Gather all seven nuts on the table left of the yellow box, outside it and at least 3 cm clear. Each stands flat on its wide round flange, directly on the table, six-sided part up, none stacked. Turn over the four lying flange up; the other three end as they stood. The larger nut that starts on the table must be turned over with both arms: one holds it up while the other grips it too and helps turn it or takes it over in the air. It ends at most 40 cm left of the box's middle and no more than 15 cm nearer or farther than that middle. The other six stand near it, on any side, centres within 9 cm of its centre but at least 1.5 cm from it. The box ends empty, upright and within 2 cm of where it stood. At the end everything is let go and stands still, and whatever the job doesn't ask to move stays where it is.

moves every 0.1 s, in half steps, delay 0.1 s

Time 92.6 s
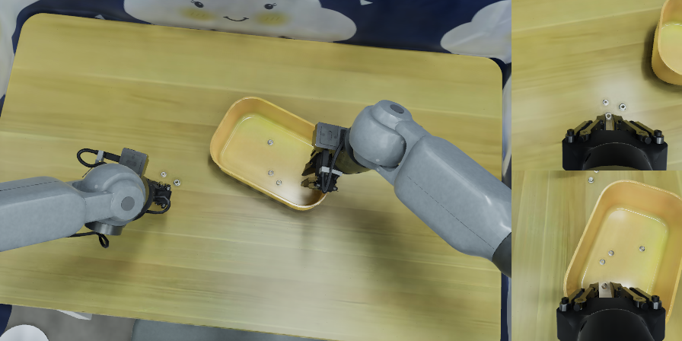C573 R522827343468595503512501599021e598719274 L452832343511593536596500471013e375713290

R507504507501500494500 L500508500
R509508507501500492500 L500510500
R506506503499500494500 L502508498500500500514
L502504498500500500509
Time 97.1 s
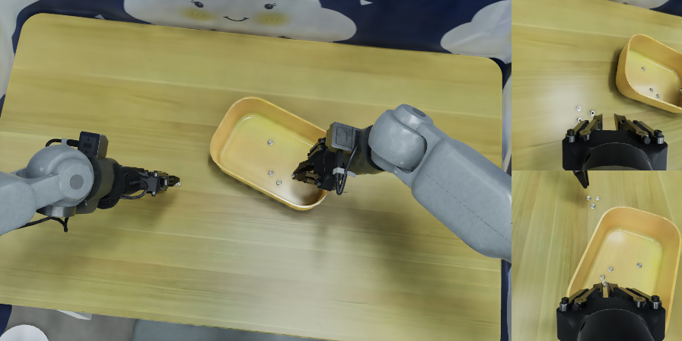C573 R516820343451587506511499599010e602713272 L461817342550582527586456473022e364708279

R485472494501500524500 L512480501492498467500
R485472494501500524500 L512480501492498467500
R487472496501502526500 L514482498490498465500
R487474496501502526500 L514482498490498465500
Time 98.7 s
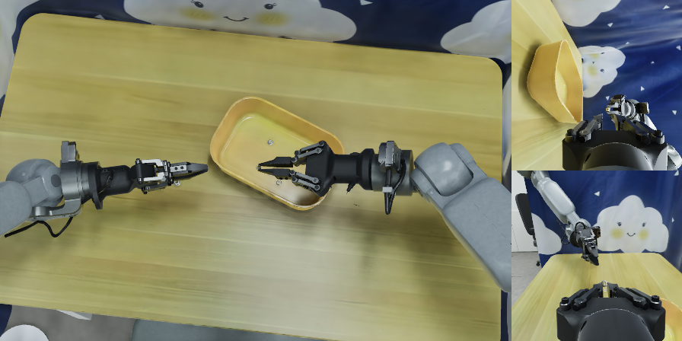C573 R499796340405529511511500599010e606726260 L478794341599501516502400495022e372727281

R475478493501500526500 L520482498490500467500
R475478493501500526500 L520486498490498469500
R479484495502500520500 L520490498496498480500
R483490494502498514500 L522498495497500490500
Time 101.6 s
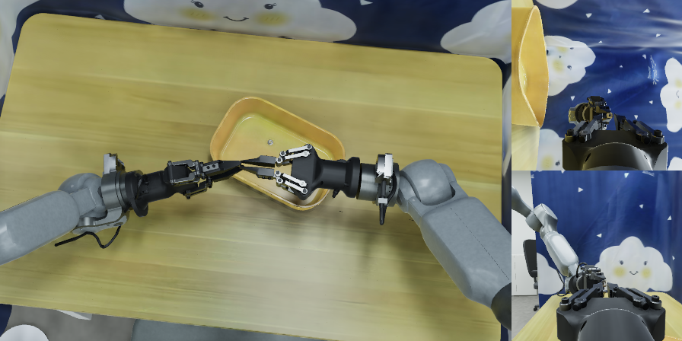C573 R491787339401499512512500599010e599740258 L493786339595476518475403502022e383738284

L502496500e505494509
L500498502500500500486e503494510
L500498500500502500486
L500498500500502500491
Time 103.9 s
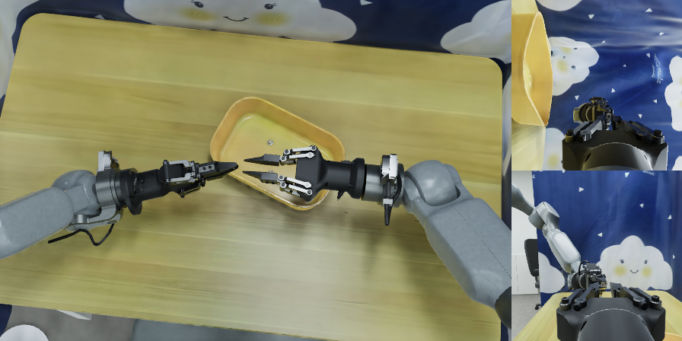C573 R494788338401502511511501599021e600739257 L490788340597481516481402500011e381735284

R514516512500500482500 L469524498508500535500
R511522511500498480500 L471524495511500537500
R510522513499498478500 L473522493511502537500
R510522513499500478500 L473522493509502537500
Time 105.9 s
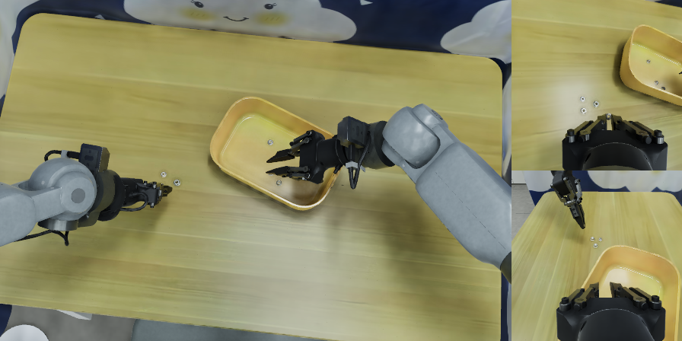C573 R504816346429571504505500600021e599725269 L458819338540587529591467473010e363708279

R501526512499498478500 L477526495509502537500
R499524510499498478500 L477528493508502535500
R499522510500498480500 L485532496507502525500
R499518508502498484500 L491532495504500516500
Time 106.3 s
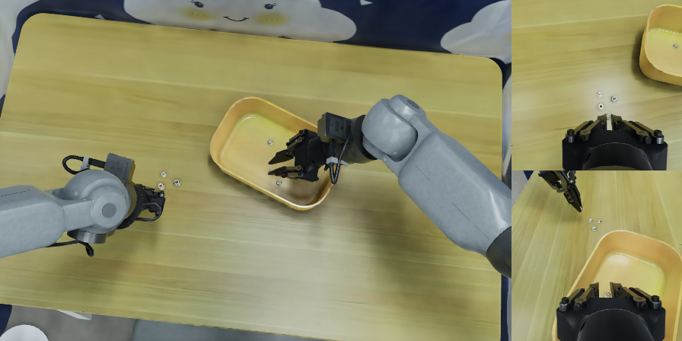C573 R505822347442581502505501600021e596724274 L453824338517592535595493471010e369710285

R501514508501498488500 L491532495501500510500e513526506
R500508504501498494500 L494518497e506520499
R501506506501498492500 L498516498
R503510506501500490500 L500514500
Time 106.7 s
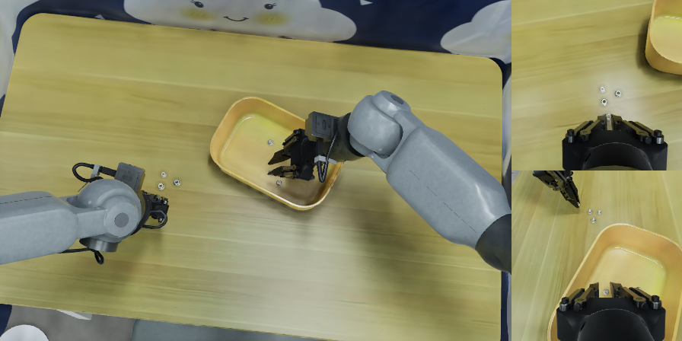C573 R506825348448585502503500600021e593723277 L452829337512593536595499470010e371713287

R497508506499500492500 L500516500
R501508506499500494500 L498516498
R503508506501498492500 L498516498
R502504504 L500510498
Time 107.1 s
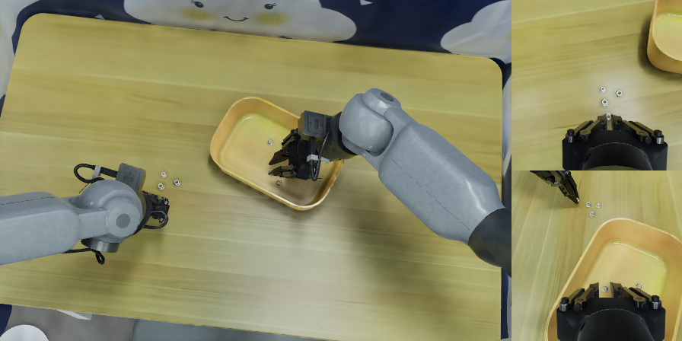C573 R506827349453588501503501600021e591723279 L452832337512593536595499470010e372715287

R499504504500500496500 L500508498
R502506504499500494500 L500508498
R500504504 L500508498500500502511
L500504498500500502511
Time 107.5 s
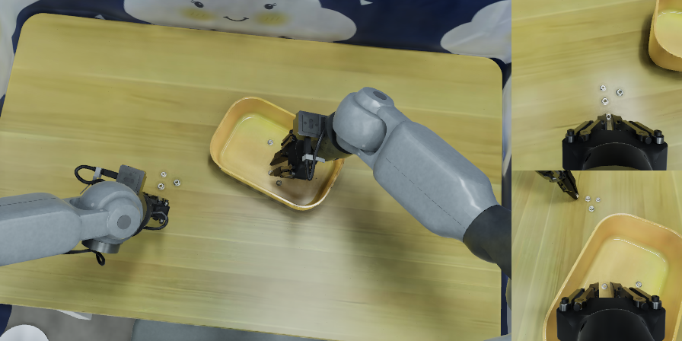C573 R506828349456590501503501600021e590722280 L452833337512593536596500470011e372715287

L500502498500500500509
hold
hold
hold
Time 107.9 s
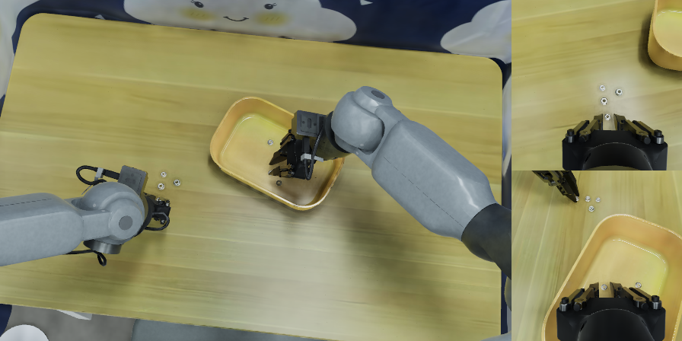C573 R506828349456590501503501600021e589722280 L452833337511593536595500470021e373715287

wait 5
R500510500 L500490500
R500518500 L500478500
R500526498 L497458508502498500500
R500530496 L494446519
R500524496 L482448536502492500500
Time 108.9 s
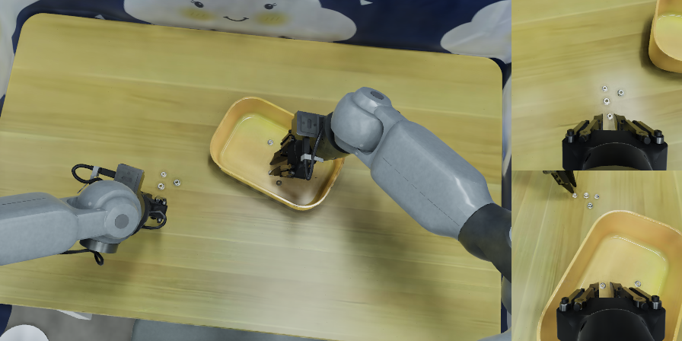C573 R507831350457590501503500600021e588723281 L450829337511593536596500471021e371713286

R500516496 L470456552504488500500
R498510498 L468464554506488499500e486492486
R498506498 L468470550504488500500e486494488
R498504498 L473474544502490498500
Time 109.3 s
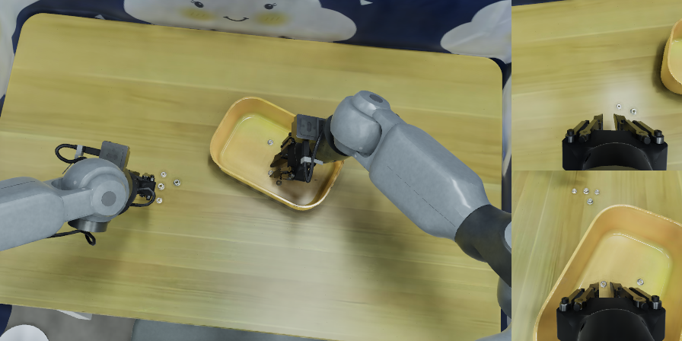C573 R507833349457590501503501600021e587724281 L445821346508592539598501478021e368710284

L473476540502492500500
L478478535504492500500
L485482526502494500500
R500502500500500500485 L487486522502494500500
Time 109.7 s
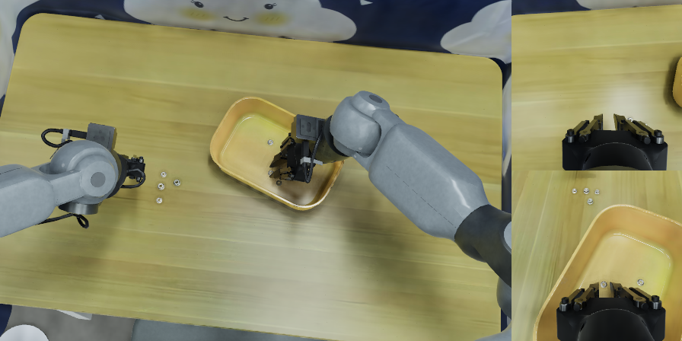C573 R506833349457590501503501600021e587725281 L441817352507591541599500483021e367709283

R500502500500500500485 L488486520
R500500500500500500491 L490490515
L492490515500498500500
L494490513500496500500
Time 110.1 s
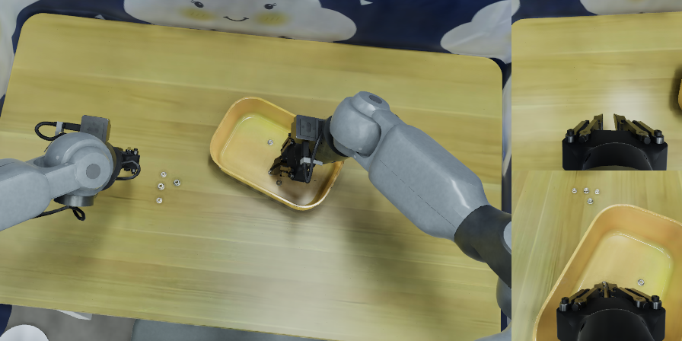C573 R506834349457590501503501600008e587725281 L438815355506591542599501485021e366708283

L496490513
L496492513502498498500
L497492510
L497494506e503488506
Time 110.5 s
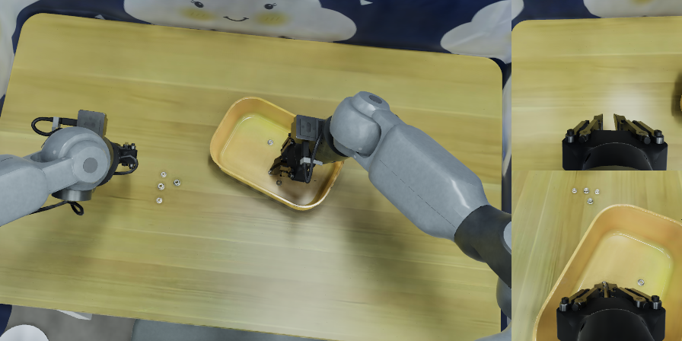C573 R506834349457590501503501600008e587725281 L437814357506591542599500487021e366707283

L501496506e503490508
L500498504
L502498502
hold
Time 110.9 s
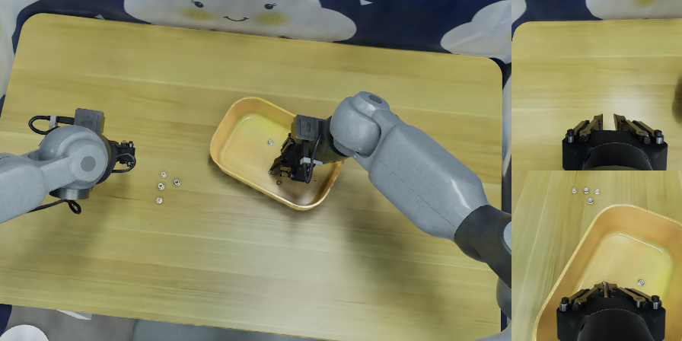C573 R506834349457590501503501600008e587725281 L437814358506590543599500487021e366706283

hold
R500490500
R500480500
R494450499502506500500
R486426498502510500500
R469406494502516502500
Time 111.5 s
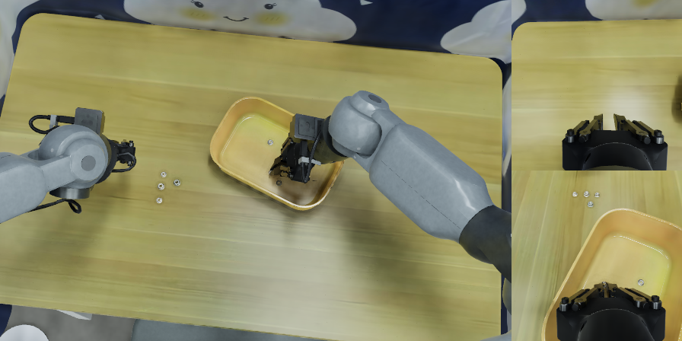C573 R506828348458591502506501600008e589723280 L437813358506590543599500487021e366706283

R461400491502520502500
R443426483502520502500
R433454480502518502500e497482510
R434476474500512504500e488448530
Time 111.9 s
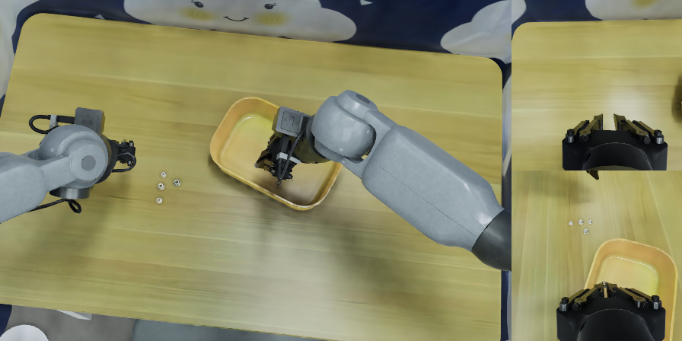C573 R498813346459591509521500598008e593718279 L437813358506590543599500487021e366706283

R438492471500510500500
R441502477502514498500
R430506470500512498500e455458544
R430518468500512498500e450478538
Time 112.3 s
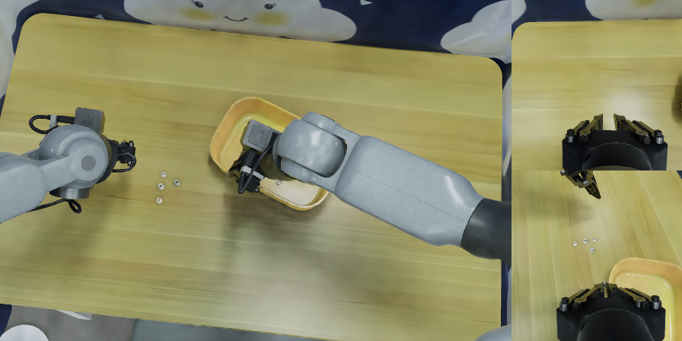C573 R485813341459590514533501595008e589711285 L437813358506590543599500487021e366706283

R432526474502512498500
R432534468500512500500
R452522474498508502500
R453524476498508502500e460502521
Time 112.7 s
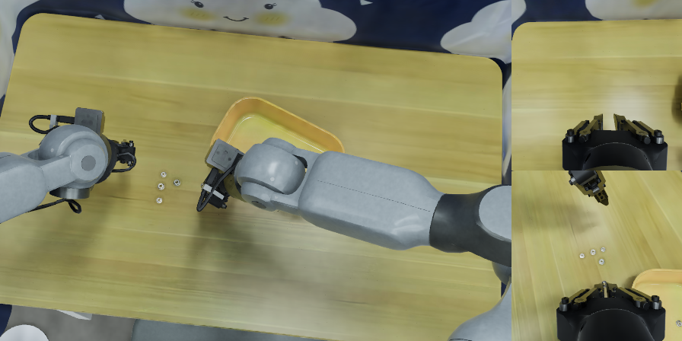C573 R474817337461590518542499591008e580712290 L437813358506590543599500487021e366706283

R447532480500512500500e449504524
R444538475500510498500
R457524481498506500500
R470528486498506502500e464496517
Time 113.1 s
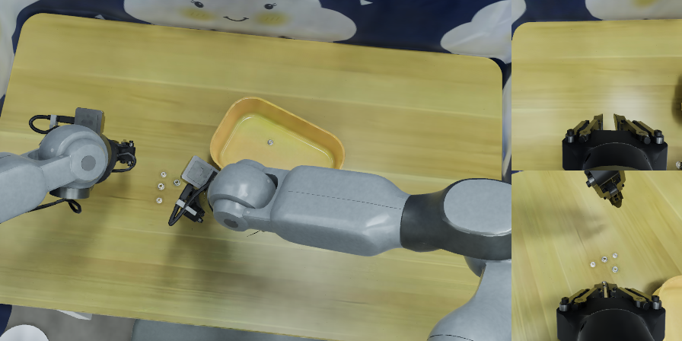C573 R465823333463590521548499588008e572714293 L437813358506590543599500487021e366706283

R477528495500506502500e462484519
R485530494502504498500
R486522498
R487516494e473490511
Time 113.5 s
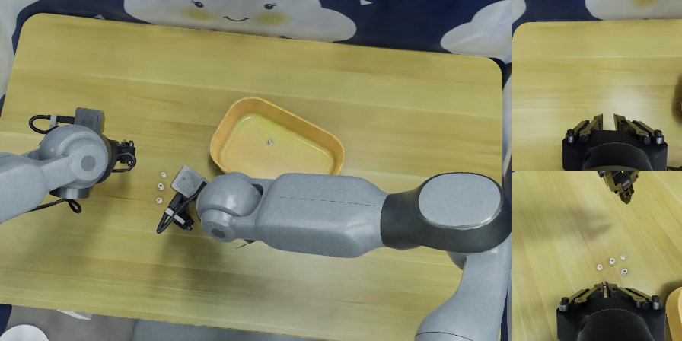C573 R461828332463590523552500586008e566714296 L437813358506590543599500487021e366706283

R493516495e475480513
R500512504
R500512504
R498512502
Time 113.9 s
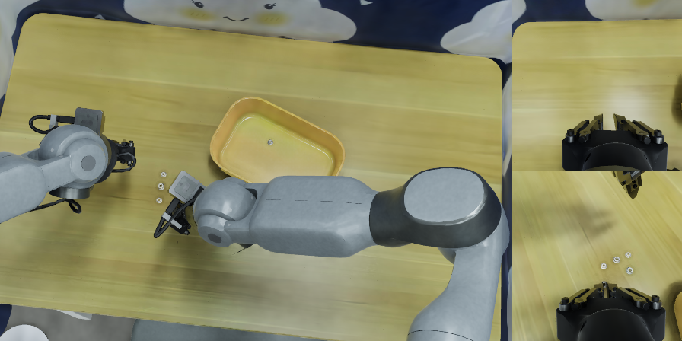C573 R460831331463590523552500585008e563713297 L437813358506590543599500487021e366706283

R498514500
R498514498e487494506
R498510498e485490506
R498504500500500500514
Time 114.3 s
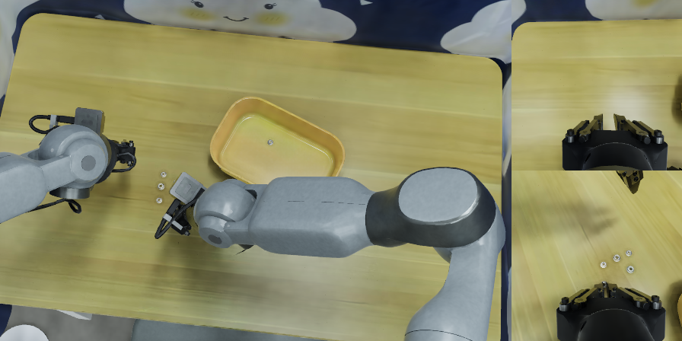C573 R460834331463590523552500585008e562713297 L437813358506590543599500487021e366706283

R499500504500500500514
R498498502500500500511
hold
hold
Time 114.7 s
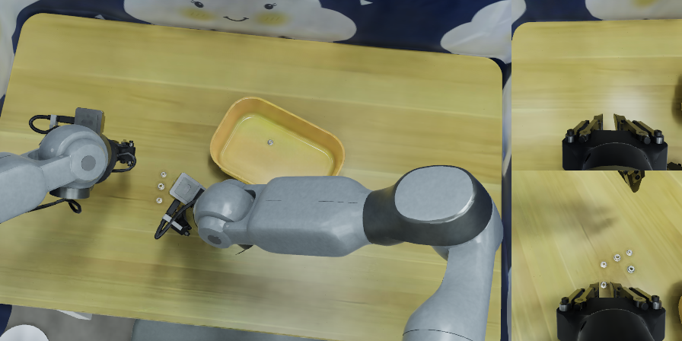C573 R460834331463590523552500585021e561712298 L437813358506590543599500487021e366706283

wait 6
R500492500
R500484500
R508464503
R517450508500498500500
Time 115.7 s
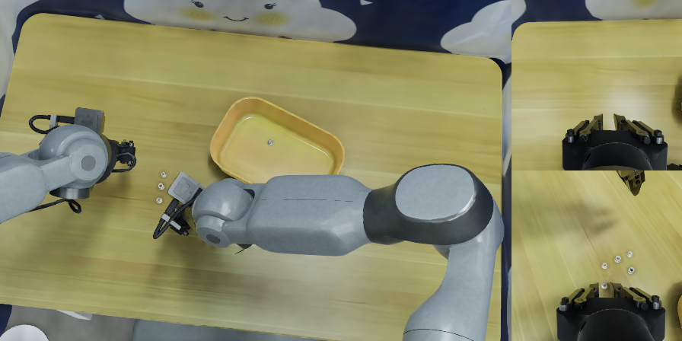C573 R460832330463590522552500586021e562710298 L437813358506590542599500487021e366706283

R545440519500490500500
R567436522500484500500e552412494
R597438532502482500500e559400485
R605438535504478500500
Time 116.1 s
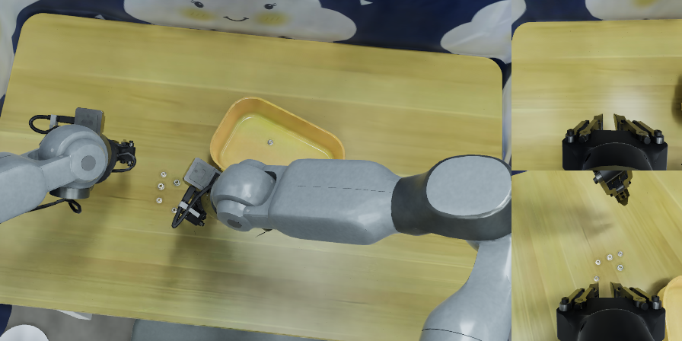C573 R468821332461590518544502590021e569699297 L437813358506590542599500487021e366706283

R599454534502482498500
R587466532502486498500
R576476527502488500500e526450481
R580486526502488500500e524458483
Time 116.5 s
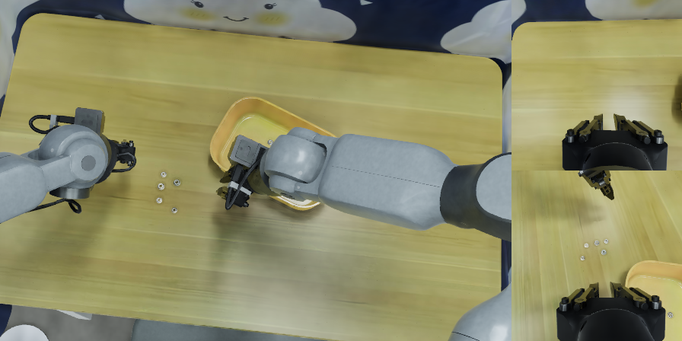C573 R484813336458590512531501595021e578686293 L437813358506590542599500487021e366706283

R584494526502488498500
R584498526500488498500
R553498520500494498500
R551512520502492498500
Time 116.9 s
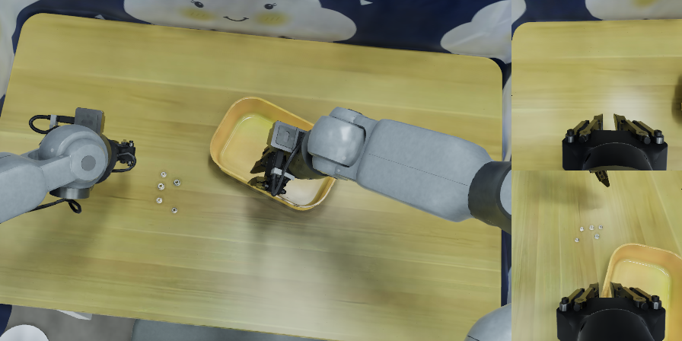C573 R498811340458590509522501598021e582680290 L437813358506590542599500487021e366706283

R556526513500484500500
R558530515500488500500
R539540509500492498500
R520546502500490498500
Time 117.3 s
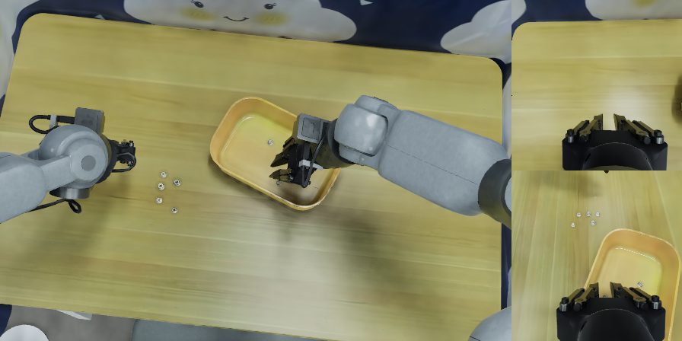C573 R507815344457590506513500599021e583681290 L437813358506590542599500487021e366706283

R514548498498490500500
R510540497498494500500
R510534499500496498500
R506524497
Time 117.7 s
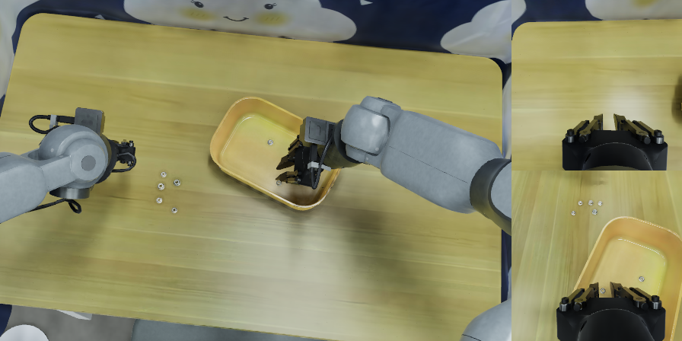C573 R509822344457590503508500600021e582686291 L437813358506590542599500487021e366706283

R506520497498496500500
R504518498
R506518497500496498500
R503518496
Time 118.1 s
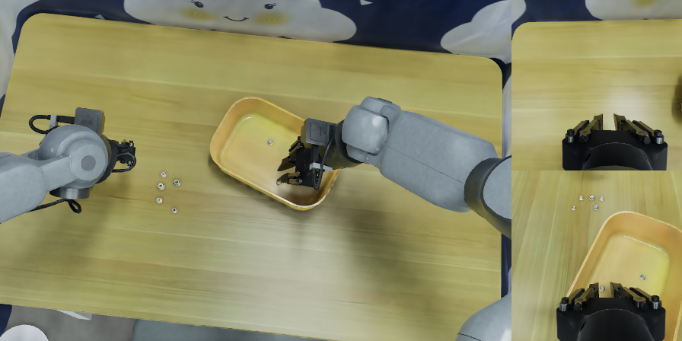C573 R510825345457590502505500600021e580688292 L437813358506590542599500487021e366706283

R503518496500496500500
R503518496
R503512496
R501506496
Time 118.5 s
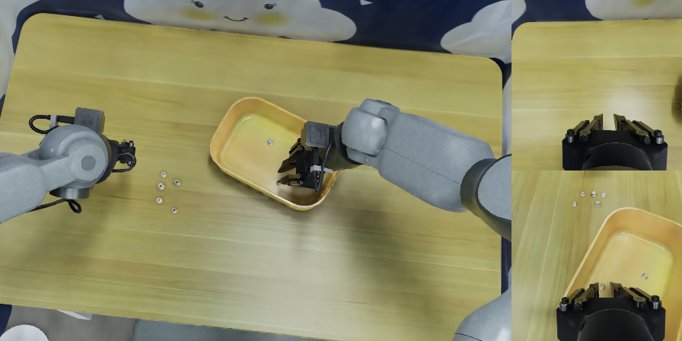C573 R510827345457590502504500600021e580690293 L437813358506590542599500487021e366706283

R502504498
R502504498
R502504498
hold
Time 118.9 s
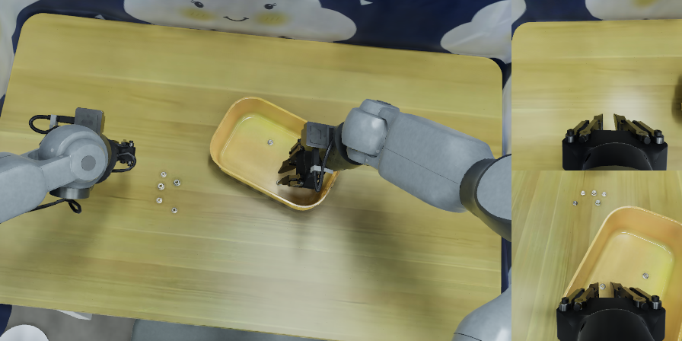C573 R510828344457590502503500600021e579690293 L437813358506590542599500487021e366706283

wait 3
R500510498
R500516498
R500514500
R500512502
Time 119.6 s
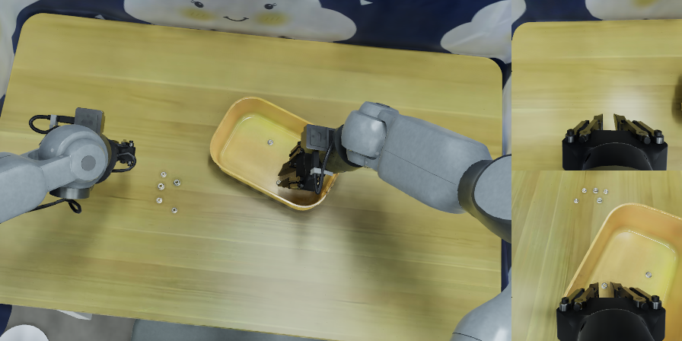C573 R510830344457590501503500600021e579691293 L437813358506590542599500487021e366706283

R498512502
R498514500
R500514502
R500512502
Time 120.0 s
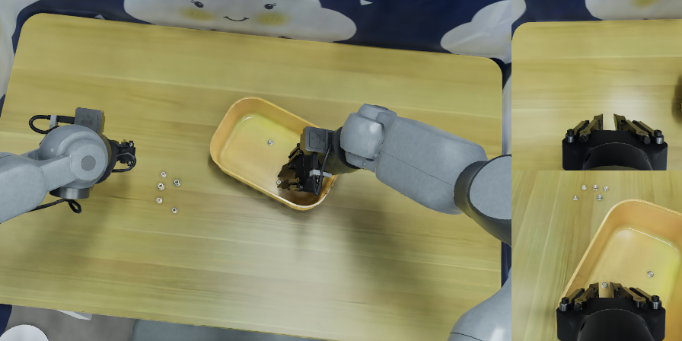C573 R510832344457590501503500600021e578693293 L437813358506590542599500487021e366706283

R500510502
R500506502
hold
R500500502500500500485
